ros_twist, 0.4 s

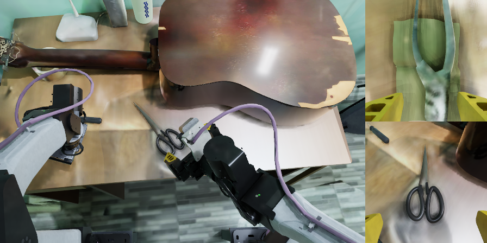R 236 -14 111, 62 54 -57, 66 -75 0, 88. L 265 312 26, 9 41 -91, 97 -23 0, 51. Camera 54 8 716, 37 -2 -93, -3 -100 2

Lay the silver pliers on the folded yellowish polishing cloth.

right_twist: {linear: {x: 0.000, y: 0.000, z: 0.000}, angular: {x: 0.00, y: 0.00, z: 0.00}}
right_gripper: {position: 0.089}
left_twist: {linear: {x: -0.012, y: -0.057, z: 0.156}, angular: {x: 0.01, y: 0.00, z: 0.01}}
left_gripper: {position: 0.080}
